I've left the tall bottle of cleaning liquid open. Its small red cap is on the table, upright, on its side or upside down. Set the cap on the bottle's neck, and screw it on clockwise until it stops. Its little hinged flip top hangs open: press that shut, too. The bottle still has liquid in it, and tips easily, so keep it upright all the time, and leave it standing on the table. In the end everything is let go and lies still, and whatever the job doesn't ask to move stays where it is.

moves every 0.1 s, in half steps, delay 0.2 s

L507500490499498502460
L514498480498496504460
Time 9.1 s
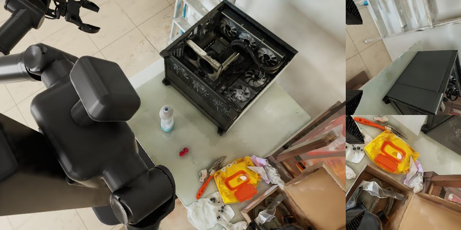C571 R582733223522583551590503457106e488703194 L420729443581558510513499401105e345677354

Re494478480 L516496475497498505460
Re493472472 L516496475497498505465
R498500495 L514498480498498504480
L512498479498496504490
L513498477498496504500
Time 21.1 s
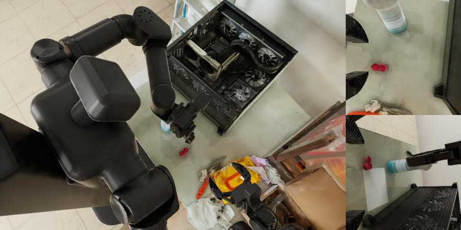C571 R544747277450543575584505553106e504695191 L510749309501600500577500437051e473670382

R492504512504494500500 L504528491
R491504514504494500500 L504530491
R492502512504494502500 L504530491
R492502512504494502500 L504530491
R491502514504494500500 L503530493
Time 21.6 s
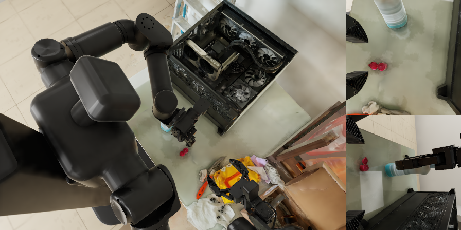C571 R542748280445541573581504558106e507695193 L511756307501600500577500437051e473675379

R491504514504494500500e515496505 L502530492
R492504512504496500500e516494503 L502528490e494528489
R496504505 L501518494e494524493
R495502506502498501500 L499516493
R496500509502496501500 L505516494
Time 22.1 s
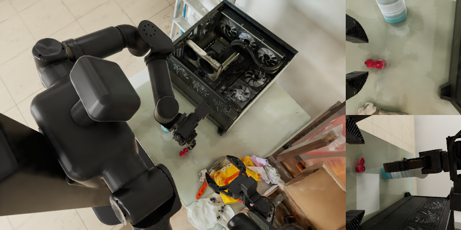C571 R540749283442538572579503562106e510696195 L512762306500600500577500437051e473679377

R495500511504496502500 L503520493
R496502509504496500500 L503520495
R495502506e514494502 L501518494
R497502507502498501500e518488500 L503516495
R496504505502496501500 L501514494
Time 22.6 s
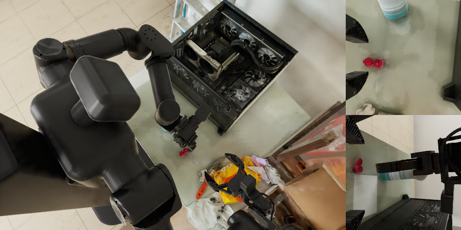C571 R538749285440536571577501564106e511697196 L513766305500600500577500437051e473681375

R497502505 L502512496
R497500505 L500512496
R497500505502498501500 L502512496e494516495
R496502505 L501510494e494516495
R498502504e511492501 L500508496
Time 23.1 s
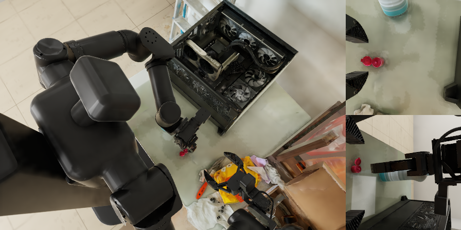C571 R538749286438536570575501566106e513696197 L513769304501600500577500436051e473683374

R498502504501498498500e513490500 L501506498
R499500502 L502506496
R498500504502498501500 L503508495
R498500504 L502510496
R498500504 L500508496
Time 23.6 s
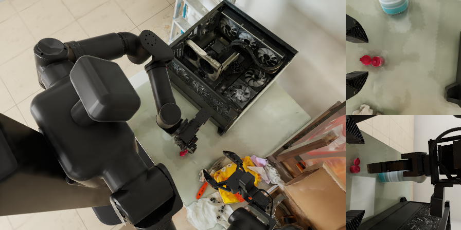C571 R537749287437536569574501567106e514696197 L514771303500600500577500437051e472685373

R498500504502498501500 L500508496
R497502505 L500508496
R497502505e511492501 L502508496
R496500503e512488499 L502508496
L499506497
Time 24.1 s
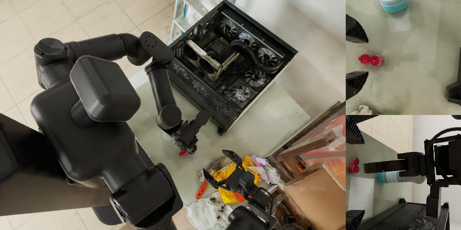C571 R536750288436534569573500568106e515696198 L514773303500600500577500437051e472686372

L499504497
hold
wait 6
L504520497
L506542496499498502500
L502552496
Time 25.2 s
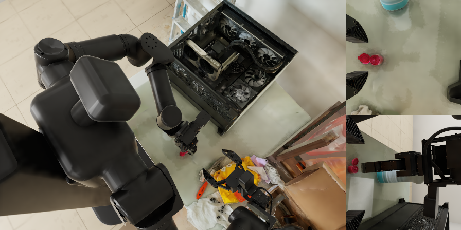C571 R536750288436534569573500568106e516695198 L515775302501600500577499436051e471688370

L502548496
L500540496
L500526496
L499520497
L501518498e494510495
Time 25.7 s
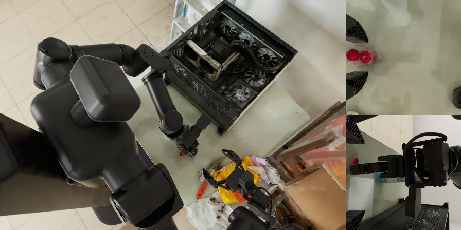C571 R536750288436534569573500568106e516695198 L515786301500600500578500437051e466697366

L498518499
L498514499e496504498
L500512500
L500510500
L500510500
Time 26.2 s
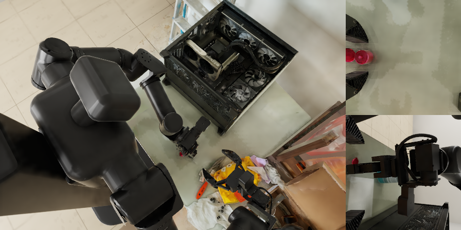C571 R536750288436534569573500568106e516695198 L515790301500600500578500437051e464701364

L503510499
L503506499
Le503496504
Le506492505
Le506492505
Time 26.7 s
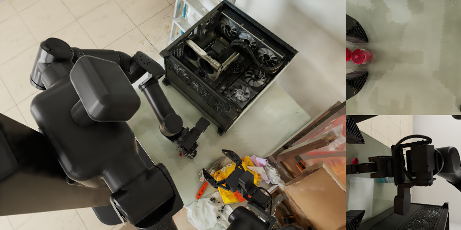C571 R536750288436534569573500568106e516695198 L515792301500600500578500437051e462703363

Le506492505
L499500502500500500460
L496500503500500500460
L496500503500500500460
L499500502500500500475
L499500502500500500475
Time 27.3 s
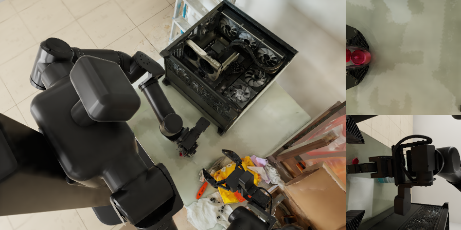C571 R536750288436534569573500568106e516695198 L515792301500600500578500437025e462703363

L499500502500500500475
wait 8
L500488500
L500476500
L504470502
L504470502499500497490
L502480501
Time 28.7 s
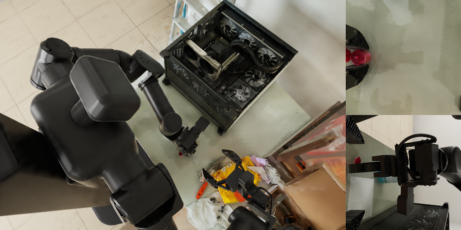C571 R536750288436534569573500568106e516695198 L515788301499600500577500437025e462702365

L502480501e515480511
L501474503e518476513
L505468504
Re511492501 L499470502
Re511490501 L498472504
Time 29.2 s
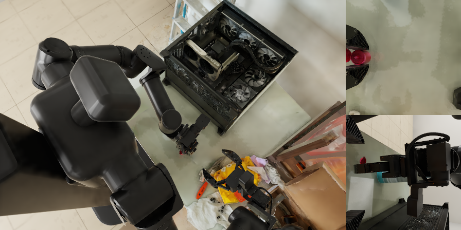C571 R536750288436534569573500568106e516695198 L515782302500600499577499437026e464699368

L501474503e515476511
R497502505503500499500 L500474504e518470513
R493504510 L502472505
R490504513 L498470504
R487502514 L497470505
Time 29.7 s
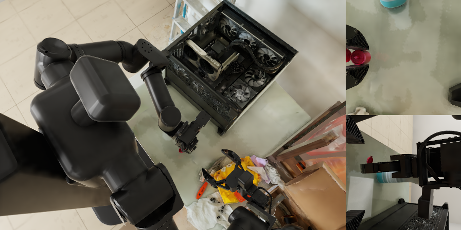C571 R536750288436534569573500568106e517695198 L514775302500600499577499437026e467694371

R487502514 L500470504e518466513
R485504513 L500470504e521460512
R485506513501498503500 L503468508
R487504509 L501476503
R488504512 L498478504
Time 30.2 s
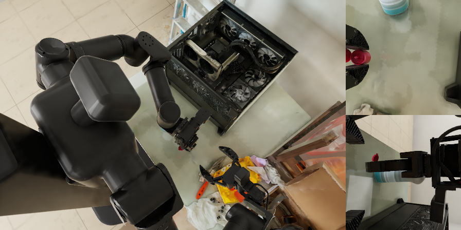C571 R533751292436533569573499569106e516696198 L513768304500600499577499437026e469688374

R486504516 L497474505e515464509
R481506517 L497470505e519456511
R481506517501500503500 L502468510
R480506519 L497470505
R480506519 L497470507
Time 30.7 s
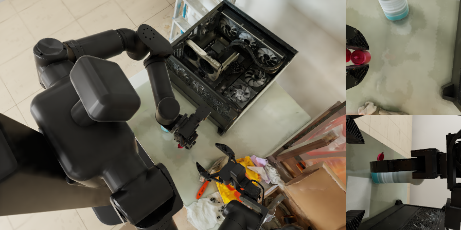C571 R529752295435533569573500569106e515697199 L513761305500600499577499437026e471682377

R481504517502500501500 L499470506
R484504515 L500474504e508472506
R482504516 L498474504e510470507
R480504519501500503500 L499472506
R476506522 L497472505
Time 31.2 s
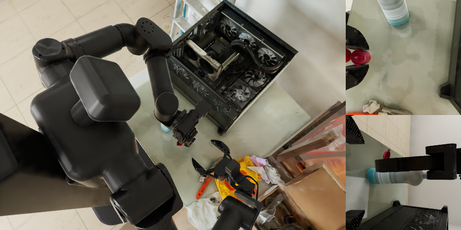C571 R526753300435532569573499568106e514699200 L512755306500600499578499437026e472677379

R476508522 L498470508
R479504521502500501500 L498470508
R479504521 L497470505
R479506521501498503500 L497470505
R481504517 L497474505e504474506
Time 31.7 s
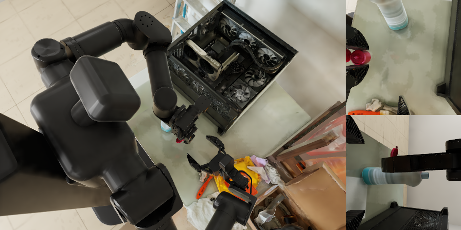C571 R520755305435531570573499568106e512702202 L510748308500600499577499437026e472672382

R481504517502500501500 L498476508e503472508
R480506519 L499476513
R475506521503500504500 L495476511
R475506521 L493474510
R479506521 L495474511
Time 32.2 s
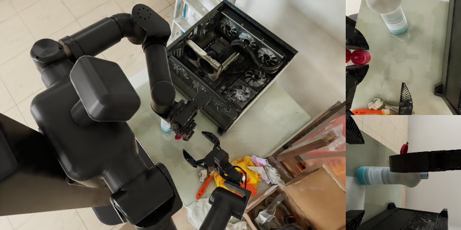C571 R516756310434529570573499569106e511704204 L509742310500600499577499437026e472668384

R479506521 L495474511
R476506522 L495476511
R481504517502498501500e490514511 L496482509
R483502517e490514513 L495484511
R484504519501500503500 L491484514
